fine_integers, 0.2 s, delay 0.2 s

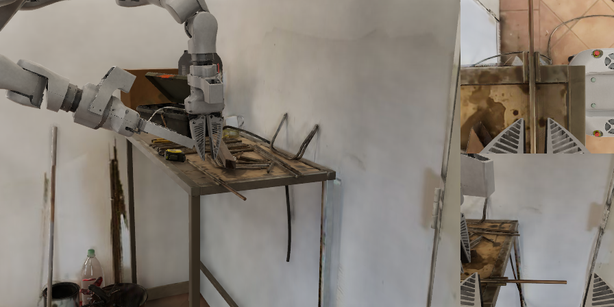R 331 -264 150, 92 0 -40, 1 -100 3, 119. L 456 -106 68, 5 -2 -100, -100 3 -5, 23. Camera 8 -1307 363, 38 90 -22, 92 -39 1
33092,-26426,14969,26098,350,17146,11876,45641,-10594,6838,-21759,22349,-744,2255

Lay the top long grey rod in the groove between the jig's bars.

33092,-26426,14969,26098,350,17147,11876,44250,-7768,11687,-21827,22252,-731,2416
